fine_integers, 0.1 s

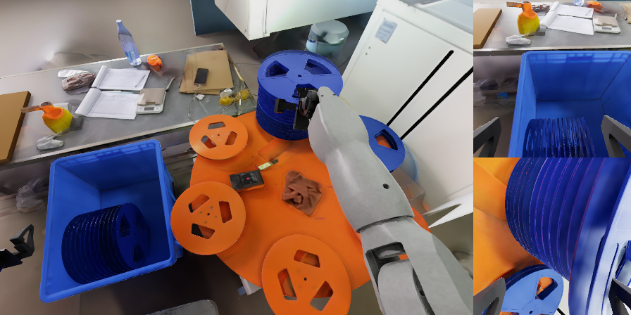R 645 -690 283, 63 -25 -74, 69 -27 67, 89. L 449 250 184, 94 1 -35, 2 -100 0, 89. Base. Camera 149 -329 812, 55 -14 -83, -22 -97 1
64485,-69023,28276,20458,13979,5390,8936,44938,25008,18374,-25753,-238,-17910,8937,0,0,0

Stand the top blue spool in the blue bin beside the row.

64318,-68904,29491,20477,14042,5367,8926,44938,25008,18374,-25753,-238,-17910,8937,-11,0,-6
